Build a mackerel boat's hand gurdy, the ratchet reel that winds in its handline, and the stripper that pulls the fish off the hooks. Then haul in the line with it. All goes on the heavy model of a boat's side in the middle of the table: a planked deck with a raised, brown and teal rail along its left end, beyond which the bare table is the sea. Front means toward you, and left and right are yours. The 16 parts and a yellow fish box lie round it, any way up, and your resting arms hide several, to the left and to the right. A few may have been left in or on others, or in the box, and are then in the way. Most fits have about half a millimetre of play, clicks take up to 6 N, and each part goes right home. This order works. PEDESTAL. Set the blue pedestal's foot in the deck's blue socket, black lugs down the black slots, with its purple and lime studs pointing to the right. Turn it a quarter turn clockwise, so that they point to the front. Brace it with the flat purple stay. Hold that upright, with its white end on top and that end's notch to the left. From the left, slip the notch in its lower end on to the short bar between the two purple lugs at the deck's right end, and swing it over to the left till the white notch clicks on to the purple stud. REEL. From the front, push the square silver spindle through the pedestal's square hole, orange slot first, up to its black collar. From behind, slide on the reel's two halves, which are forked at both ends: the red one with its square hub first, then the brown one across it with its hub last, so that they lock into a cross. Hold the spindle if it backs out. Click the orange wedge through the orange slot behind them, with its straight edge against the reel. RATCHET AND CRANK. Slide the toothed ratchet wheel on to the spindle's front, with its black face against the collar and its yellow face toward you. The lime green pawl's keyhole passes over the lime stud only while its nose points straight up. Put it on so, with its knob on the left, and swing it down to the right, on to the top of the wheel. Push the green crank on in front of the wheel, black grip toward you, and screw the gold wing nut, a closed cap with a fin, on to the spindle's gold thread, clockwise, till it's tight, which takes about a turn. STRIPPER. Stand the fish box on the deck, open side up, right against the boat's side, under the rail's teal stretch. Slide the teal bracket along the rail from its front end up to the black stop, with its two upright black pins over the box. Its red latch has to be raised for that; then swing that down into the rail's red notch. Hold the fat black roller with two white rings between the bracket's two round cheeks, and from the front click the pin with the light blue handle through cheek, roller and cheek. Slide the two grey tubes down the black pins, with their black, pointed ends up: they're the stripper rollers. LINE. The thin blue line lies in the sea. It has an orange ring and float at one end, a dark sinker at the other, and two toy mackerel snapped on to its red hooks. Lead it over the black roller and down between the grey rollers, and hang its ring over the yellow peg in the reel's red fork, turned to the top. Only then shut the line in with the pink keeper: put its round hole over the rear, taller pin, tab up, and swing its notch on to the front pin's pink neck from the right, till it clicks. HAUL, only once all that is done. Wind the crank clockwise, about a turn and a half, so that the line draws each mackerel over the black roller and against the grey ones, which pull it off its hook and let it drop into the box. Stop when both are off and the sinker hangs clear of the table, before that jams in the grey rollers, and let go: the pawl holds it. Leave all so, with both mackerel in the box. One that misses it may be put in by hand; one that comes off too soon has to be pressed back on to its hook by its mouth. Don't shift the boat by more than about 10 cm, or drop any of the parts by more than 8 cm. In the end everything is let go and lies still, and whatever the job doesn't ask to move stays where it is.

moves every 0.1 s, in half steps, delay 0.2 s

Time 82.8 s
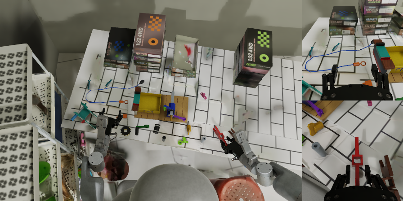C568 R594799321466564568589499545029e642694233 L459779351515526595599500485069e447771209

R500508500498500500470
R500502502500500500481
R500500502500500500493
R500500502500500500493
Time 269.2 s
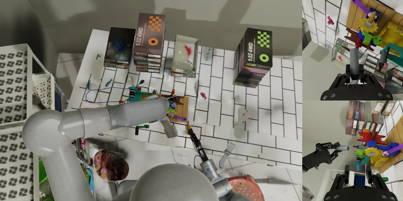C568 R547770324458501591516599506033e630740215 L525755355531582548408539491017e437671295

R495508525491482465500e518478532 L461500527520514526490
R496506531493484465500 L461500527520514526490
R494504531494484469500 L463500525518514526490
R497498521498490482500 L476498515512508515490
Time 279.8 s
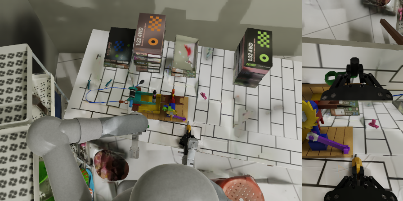C568 R552806334511530595599500488005e607764225 L487808334499598517400498506015e427699300

R500452488 L512438498
R497460494 L513446506
R498486498 L503478508
L498496502
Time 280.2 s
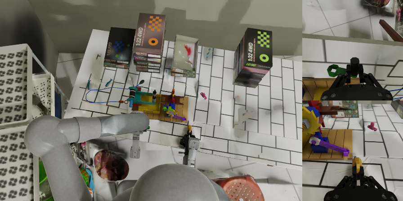C568 R552801332511531594599500488005e608764224 L488802334498599517400497506015e426696299

hold
hold
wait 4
R502490500504498516495 L518484500
R502484498506496529495 L536468497
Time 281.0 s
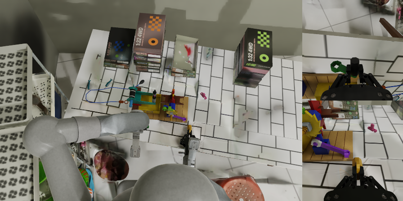C568 R552800332511531594599500488005e609763224 L488801334498598517400497506015e426695299

R504480497506496533495 L554462499
R503480496507498535495 L558466498
R503482496506498533495 L562462494
R503484496506496529495 L561458490500502500490
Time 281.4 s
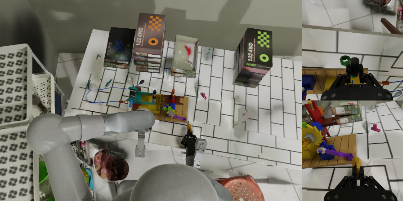C568 R552797332503528596597521491005e612760222 L495795333498599517400497506015e430693300

R504488497505498520495 L548466494e541468507
R504488497505498520495 L548464494498502498490e545462504
R500486498505496526495 L552458493
R504488497505498522495 L548462496500504500490
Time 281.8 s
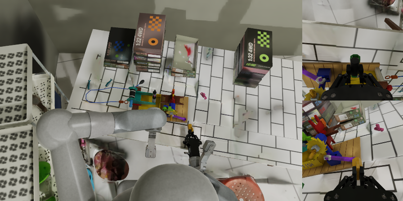C568 R552794331496525597591540494005e616757220 L506788331499599515400498506015e438689302

R504488497505498522495 L550464493
R502486498505498526495 L553460491e552464497
R504488499505498522495e502494486 L549462491500502500490e550460493
R502488498505498520495 L540466499
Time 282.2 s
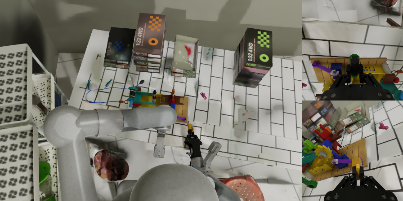C568 R552791331490520597583556497005e618755218 L515780329499599514400498508015e445684302

R504490497503498522495 L534472499
R502492498502498518495 L536474497500502500490
R504492499504500512495 L528482498
R502490498504498516495 L517490510e525482493
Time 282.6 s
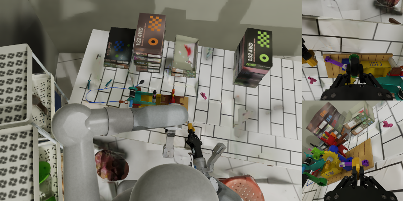C568 R552788331485515598573568500005e619753216 L523774328499599514400497508015e453679302

R504492497504498518495 L510496517e521482493
R506494499504500516495 L505496522
R504496499502500514495 L506498515
R502496500501500508495 L503500510
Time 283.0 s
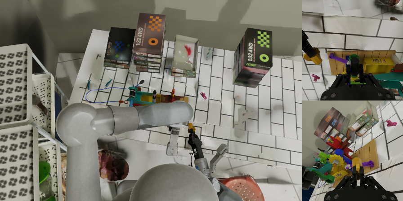C568 R553786330482511598565576503005e620752215 L526772330499599514400497509015e457676301

R502492498504498514495 L503504504
R502486498505498524495 L500504500
R506490497505498522495 L500504498
R504496499501500510495 L500504498e508492497
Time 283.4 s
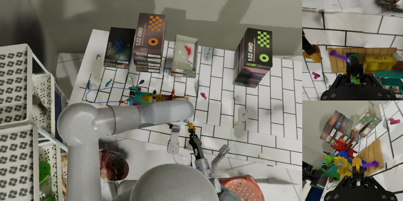C568 R552784330480507598556583506005e620752215 L527771332499599514400498509015e458676301

R504502499 L500504498e508492497
hold
hold
hold
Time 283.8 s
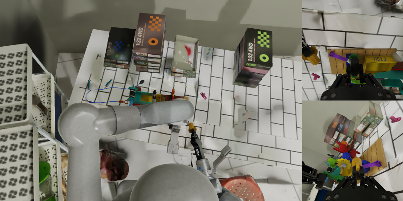C568 R553784330480505598550587506005e620752214 L527772332499599514400497509015e458676300

L505500507
L510500515
L509500521
L505502520
L500504512
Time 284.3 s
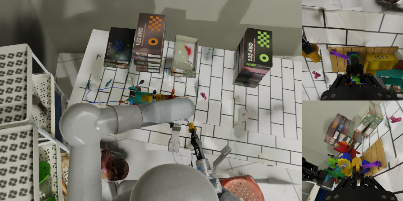C568 R553783330480504598550586506005e620752214 L528771334499599514400498509015e460676300

L499504510
L500502512
L500502512
L500504512
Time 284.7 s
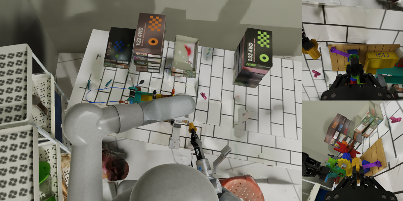C568 R553783330480504598550586506005e620752214 L529771337499599514400498509015e461677301

L500504514
L499502510
L499502504
hold
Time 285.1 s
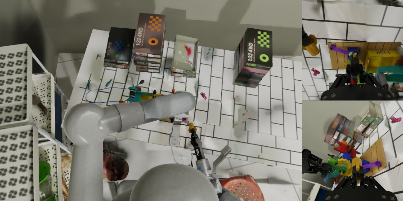C568 R553783330480504598550586507005e620752214 L529771339499599514400498509015e462678301

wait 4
L500502502
L498502502502500498490
L499500504
L499498508
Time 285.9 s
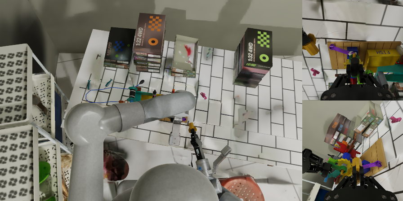C568 R553783330480504598550586507005e620752214 L529772340499599514400498509015e462678301

L501498510
L501500508
L501502504
hold
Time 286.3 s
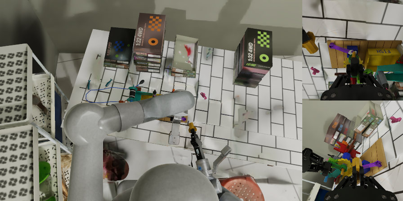C568 R553783330480504598550586507005e620752214 L529772341500599515400498509015e461678301

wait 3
L501500504
L501500508
L501502510
L499502510502498500490
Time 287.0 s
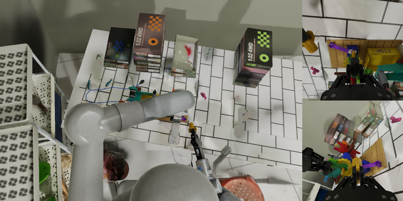C568 R553783330480504598550586507005e620752214 L529772342500599515400498509015e462679301

L499502506
L498502502
hold
hold
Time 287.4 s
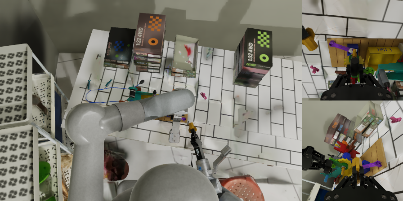C568 R553783330480504598550586507005e620752214 L529772343500599515400499509015e462679302

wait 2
L496500503
L496500503
L496500503
L496500503
L496500503
L496500503
L496500503
R494500501502500484495 L494500503
R488502500502500469495 L490500501
R484500500503500465495 L492500501500500500515
R482500500503500463495 L494500503500500500515
R482500500501502464495 L496470501498496498512
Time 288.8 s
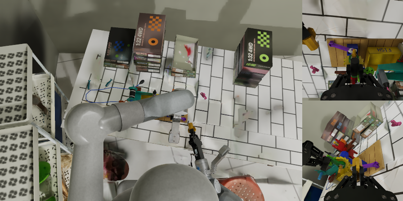C568 R552784330481506598562578507005e620752215 L529772343500599515400499509016e462679301

R482500500501502466495 L498438498498492498500
R488498500501500480495 L501446504502494498500
R490500499501500480495 L500460512497484494500
R488500500502500467495 L496462515491472491500
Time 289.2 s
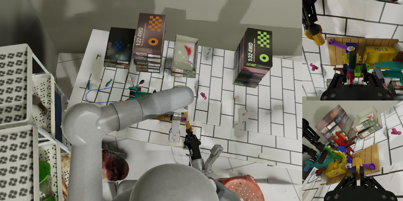C568 R549784330484509598580560508005e618754216 L528766342500599514400499506029e460677301

R484500500501502464495 L495462525492464489485
R482500500503502463495e478518499 L496472527493464491485e501490496
R482500500503500463495 L495482525491464491489e504494497
R486504500501502466495 L494486527491464491500
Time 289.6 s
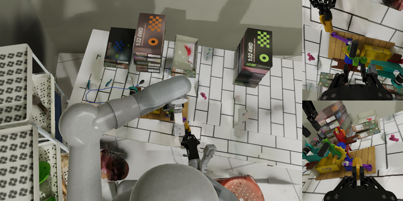C568 R547784330487511599592539508006e616756217 L528760345504600508401505486021e459676300

R484502500501502464495 L495492523490464489500
R482500500501502464495 L495496523490464489500
R484498500501502464495 L495496521488464489500
R484500500503500463495 L495496521488464489500
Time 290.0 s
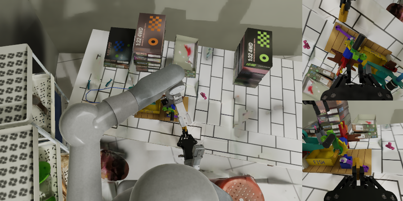C568 R544784329491512599599513507006e612759218 L527758349509600503409510460014e459676301

R482500500503500463495 L495498523488464489500e500506502
R484502500501502464495 L495498521488464489500e500504502
R484500500501502464495 L491498525491464493500
R484500500503502463495 L495498523491464491500
